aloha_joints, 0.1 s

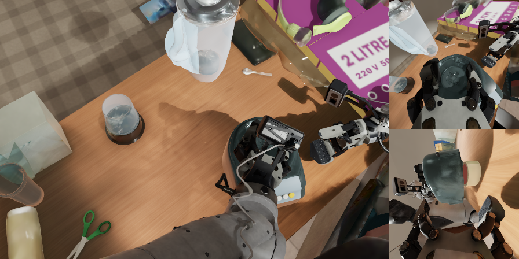R joints -16 2 -4 -87 81 -26 75, 342 -336 102, 27 95 -16, -5 -15 -99, 119. L joints 139 98 -150 -107 -49 41 23, 388 -229 188, 64 -69 -34, -77 -61 -20, 59. Camera 205 45 847, 37 -21 -90, -50 -87 0
[2.422, 1.704, -2.621, -1.870, -0.858, 0.715, 0.397, 0.49, -0.283, 0.033, -0.065, -1.517, 1.410, -0.447, 1.308, 0.99]

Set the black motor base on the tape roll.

[2.442, 1.717, -2.611, -1.865, -0.857, 0.722, 0.411, 0.16, -0.283, 0.033, -0.065, -1.517, 1.410, -0.447, 1.308, 1.00]
